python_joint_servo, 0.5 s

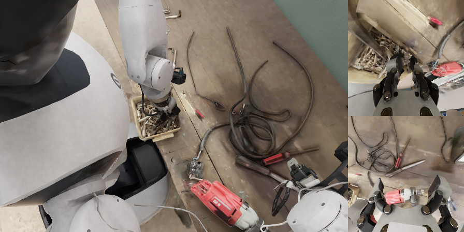R joints -46 -18 72 -114 -15 15 80, 460 -348 220, 55 14 -82, 26 -97 1, 120. L joints -32 -81 40 -125 -144 12 34, 244 -2 48, 12 -22 -97, 61 -76 25, 16. Camera 145 -233 775, 14 30 -94, 91 -42 0
right.servo_j([-0.807, -0.318, 1.252, -1.990, -0.266, 0.254, 1.391])
right.gripper.move(0.120)
left.servo_j([-0.564, -1.409, 0.706, -2.188, -2.512, 0.213, 0.595])
left.gripper.move(0.016)

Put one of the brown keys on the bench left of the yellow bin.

left.servo_j([-0.562, -1.406, 0.709, -2.192, -2.506, 0.203, 0.593])
left.gripper.move(0.000)
